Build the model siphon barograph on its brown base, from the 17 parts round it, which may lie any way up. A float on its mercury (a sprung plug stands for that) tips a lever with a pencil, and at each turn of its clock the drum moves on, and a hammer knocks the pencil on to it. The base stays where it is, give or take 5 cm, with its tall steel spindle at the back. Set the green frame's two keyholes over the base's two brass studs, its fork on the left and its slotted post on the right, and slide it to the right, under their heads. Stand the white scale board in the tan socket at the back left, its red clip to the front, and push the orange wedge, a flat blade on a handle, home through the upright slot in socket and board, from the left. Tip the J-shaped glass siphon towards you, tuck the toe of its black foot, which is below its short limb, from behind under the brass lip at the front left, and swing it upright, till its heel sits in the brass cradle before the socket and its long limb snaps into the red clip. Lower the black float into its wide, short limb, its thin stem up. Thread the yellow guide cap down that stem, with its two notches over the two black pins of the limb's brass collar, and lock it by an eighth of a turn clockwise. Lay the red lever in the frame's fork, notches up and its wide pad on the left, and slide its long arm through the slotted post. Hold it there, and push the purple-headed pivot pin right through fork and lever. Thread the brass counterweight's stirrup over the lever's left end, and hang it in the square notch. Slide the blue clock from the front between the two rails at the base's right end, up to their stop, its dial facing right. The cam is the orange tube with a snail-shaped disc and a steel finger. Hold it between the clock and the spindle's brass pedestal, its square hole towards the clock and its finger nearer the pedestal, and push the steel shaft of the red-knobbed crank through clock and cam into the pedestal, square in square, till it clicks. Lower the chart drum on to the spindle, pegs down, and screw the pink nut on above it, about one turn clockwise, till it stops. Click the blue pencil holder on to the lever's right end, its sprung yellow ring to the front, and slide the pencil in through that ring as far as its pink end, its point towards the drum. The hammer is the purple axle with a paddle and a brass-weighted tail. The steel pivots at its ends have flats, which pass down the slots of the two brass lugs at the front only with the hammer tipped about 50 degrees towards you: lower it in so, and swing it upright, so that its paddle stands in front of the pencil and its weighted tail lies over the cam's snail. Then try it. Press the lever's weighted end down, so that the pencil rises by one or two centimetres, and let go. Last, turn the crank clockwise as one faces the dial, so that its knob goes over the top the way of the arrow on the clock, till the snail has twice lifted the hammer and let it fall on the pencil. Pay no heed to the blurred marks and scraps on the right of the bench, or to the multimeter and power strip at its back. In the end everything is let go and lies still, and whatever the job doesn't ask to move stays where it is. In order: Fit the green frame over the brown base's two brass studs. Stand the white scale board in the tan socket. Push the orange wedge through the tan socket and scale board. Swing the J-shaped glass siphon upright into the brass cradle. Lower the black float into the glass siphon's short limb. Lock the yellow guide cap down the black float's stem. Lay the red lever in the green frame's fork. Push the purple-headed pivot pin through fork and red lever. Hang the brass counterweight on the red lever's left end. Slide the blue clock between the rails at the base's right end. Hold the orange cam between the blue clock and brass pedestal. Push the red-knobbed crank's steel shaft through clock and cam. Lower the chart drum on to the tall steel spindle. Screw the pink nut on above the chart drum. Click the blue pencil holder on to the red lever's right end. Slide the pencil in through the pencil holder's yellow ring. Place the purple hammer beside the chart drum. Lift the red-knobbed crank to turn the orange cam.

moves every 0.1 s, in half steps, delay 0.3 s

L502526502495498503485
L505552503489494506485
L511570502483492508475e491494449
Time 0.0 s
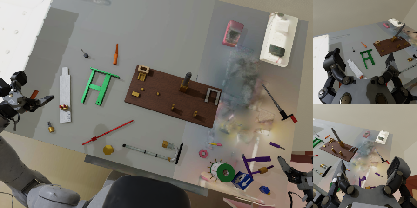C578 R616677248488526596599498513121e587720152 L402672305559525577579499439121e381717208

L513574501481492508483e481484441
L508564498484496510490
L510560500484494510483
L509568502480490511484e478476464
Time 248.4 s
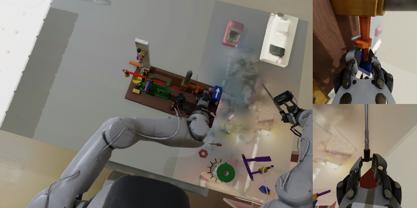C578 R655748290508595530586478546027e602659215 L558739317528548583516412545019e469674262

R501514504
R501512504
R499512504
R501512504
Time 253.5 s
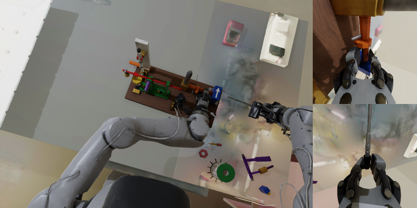C578 R623738293488593534530471591021e603642206 L558739317528548583516412545019e469674262

R487500507
R489500506
R490498508502498498490
R490498508502496500490
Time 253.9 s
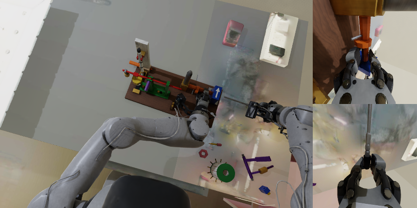C578 R619738294487593535528470591021e601640208 L558739317528548583516412545019e469674262

R488498509
R492498508e488492513
R495498505e488492511
hold
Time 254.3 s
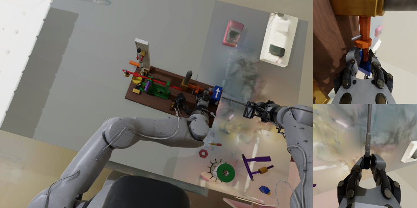C578 R617739294487593535526470592021e601640208 L558739317528548583516412545019e469674262

R501496504
R501494506
R501494506
R501496504
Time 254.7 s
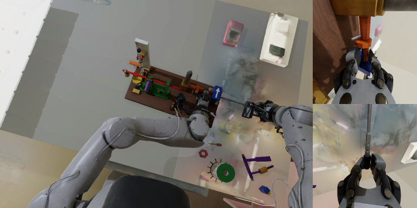C578 R616739295486593535526470592021e599639210 L558739317528548583516412545019e469674262

R501496504
R501496504
R501496504
R501496504
R501496504
R501496504
R500498502
R502498502
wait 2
R496500501502502498490
R494500501503504497490
R490500500
R492498500
R488500503
R483500506
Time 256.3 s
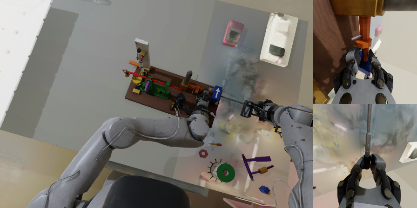C578 R615739295488592536527468591021e599638209 L558739317528548583516412545019e469674262

R481500506
R487498505
R491498504
R489498505
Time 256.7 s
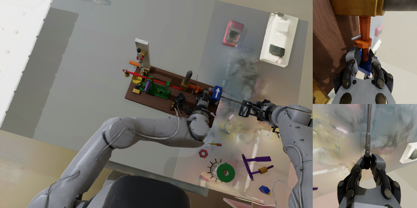C578 R613739296488592536528468591021e599637209 L558739317528548583516412545019e469674262

R487498505
R487500505
R489500506
R491500504
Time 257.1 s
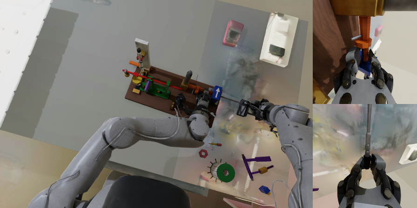C578 R611739296488592536528468591021e598637210 L558739317528548583516412545019e469674262

R494500501
hold
hold
hold
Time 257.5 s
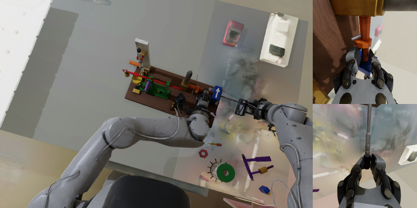C578 R610738297488592537527467591021e598637210 L558739317528548583516412545019e469674262

R491500504
R485498507
R483498508
R489500505
R491502504
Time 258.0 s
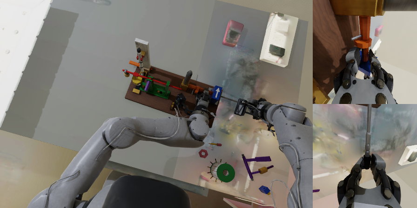C578 R609739297488592537528468590021e598636210 L558739317528548583516412545019e469674262

R488502503
R488500503
R488500503
R491498504
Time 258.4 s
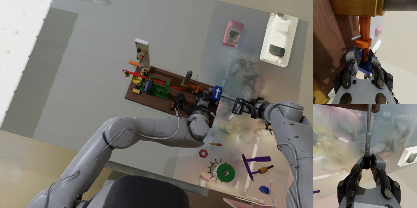C578 R607738298488592537527467590021e597636211 L558739317528548583516412545019e469674262

R493500504
hold
hold
hold
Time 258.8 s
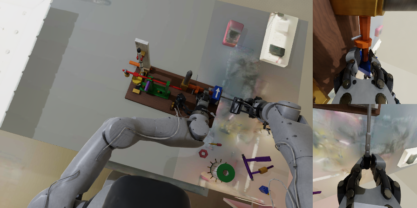C578 R605738299488592537527468591020e596636211 L558739317528548583516412545019e469674262

hold
R492500493
R485500487
R484498483
R481500480501500504490
R486502485
R490504490
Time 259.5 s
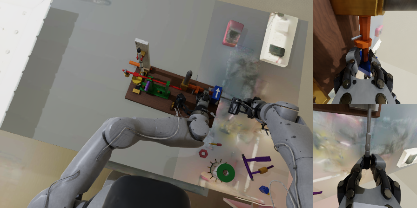C578 R603738298489592537527467590021e596635211 L558739316529548583516412545019e469674262

R489504496
R487504499
R486502501
R487502499
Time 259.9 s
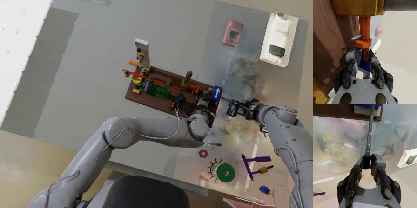C578 R601738297488592538528466590021e597634209 L558739316529548583516412545019e469674262

R487502499
R488502501
R488502501
R493502497
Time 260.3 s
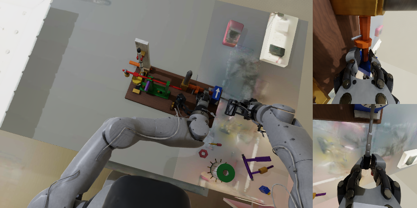C578 R599738297488592538528466590021e596633209 L558739316529548583516412545019e469674262

R497504497
R497504497
R497504497
R497504497
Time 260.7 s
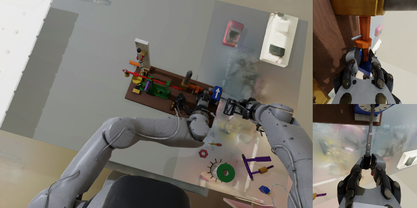C578 R597738298488592538528466590021e596633210 L558739316529548583516412545019e469674262

R497504497
R499502496
R499502496
R499502496
R499502496
R499502496
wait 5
R501502506
R502502510500498500490
R505502513
R505502515
R507500515502498500490
R508498517
R507496515
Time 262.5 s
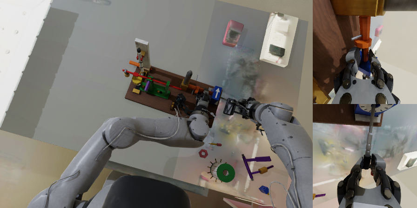C578 R597739298487592537527468591021e596634211 L558739316528548583516412545019e469674262

R505496513
R504494509
R504494509
R504494509
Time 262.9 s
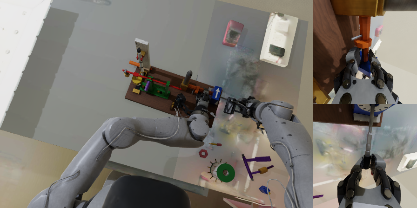C578 R598739299486592536526468591021e595635212 L558739316528548583516412545019e469674262

R504494509
R504494509
R504494509
R504496507
R503498505
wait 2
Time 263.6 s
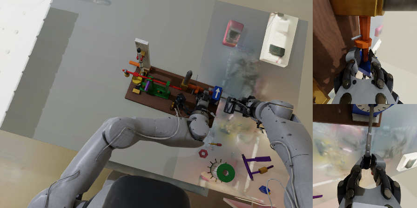C578 R598739300486592537526467591021e595635213 L558739317528548583516412545019e469674262

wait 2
R495498503 L500500500500500500514
R487496507
R477496509
R471498508 L500500500500500500491
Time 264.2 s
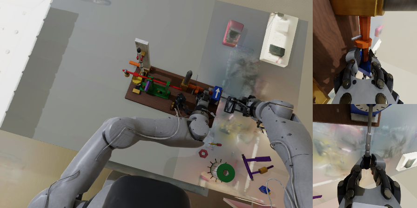C578 R598739301486592537526467591020e595635213 L558739317528548583516412545019e469674262

R463498510 L500500500500500500489
R455498512501496504490 L500500500500500500493e492514502
R450498513501494506490 Le490516502
R457498509499496504490
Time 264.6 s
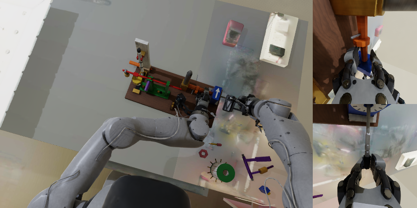C578 R598739302490592537527466590020e594635214 L558739317528548583516412545025e469674262

R476500503
R488502501
R490502500
R488502501
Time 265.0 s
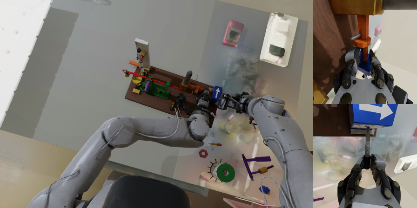C578 R591738304487592538526467591019e592634216 L558738317529548583516412545022e468676262

R488502501
R488502501 Le492514502
R488502501 Le492516502
R488502501
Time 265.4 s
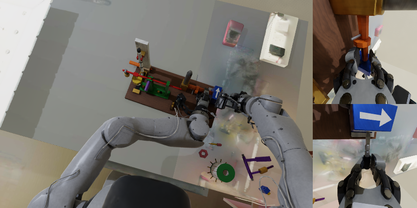C578 R589738305487592537526467591019e591634216 L558738317529548583516412545022e468676262

R492502500
R496502499
R497502497
R497502497
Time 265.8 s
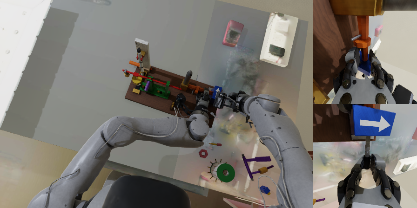C578 R587738305487592537526467591019e591634217 L558738317529548583516412545022e467678262

R498502498
R498502498
R498502498
R497502497
R497502497
R498502498
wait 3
R497502497 L500500500500500500479
R499500496 L500500500500500500479
R499500496500498500514 L500500500500500500483
R499502496500498500514 L500500500500500500483
R500500498500500502511 L500500500500500500483
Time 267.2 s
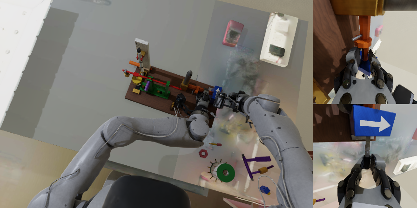C578 R587738305487592537526467591019e591634217 L558739316528548583516412545019e467678262

hold
R504498499
hold
hold
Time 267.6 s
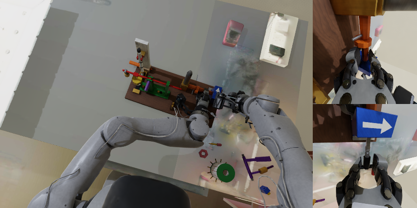C578 R587738305486592537525467591031e591634216 L558739316528548583516412545019e467678262

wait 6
R508476492500500502500
R515450484501500506500
R538446496505500513500
R557458508507498521500
R561474509506500517500
R555504510505502515500
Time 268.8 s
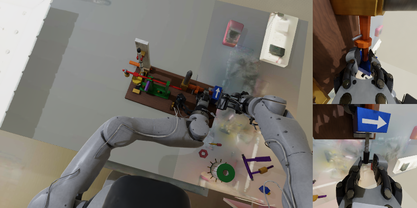C578 R588732303482591538526467591031e593633213 L558739316528548583516412545019e467678262

R545524509506500517500
R544534505503500514500
R527522502501502506500
R510520506501502504500
